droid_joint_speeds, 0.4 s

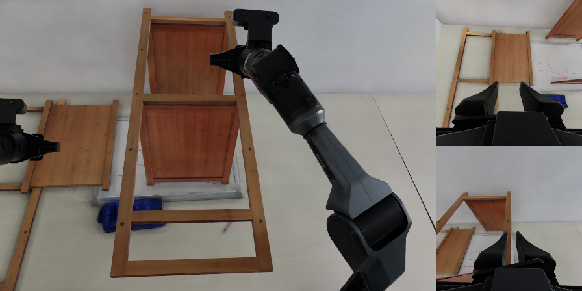R joints 30 99 -108 -28 55 35, 462 -131 386, 83 2 -56, 0 -100 -4, 15. L joints 10 79 -58 -12 40 14, 353 333 214, 56 0 -83, -1 -100 0, 42. Camera -122 1 860, 59 -10 -80, -6 -99 8

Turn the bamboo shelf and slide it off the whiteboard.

[0.07, 0.08, -0.08, -0.13, 0.01, 0.05, 0.84, 0.00, 0.00, 0.00, 0.00, 0.00, 0.00, 0.58]
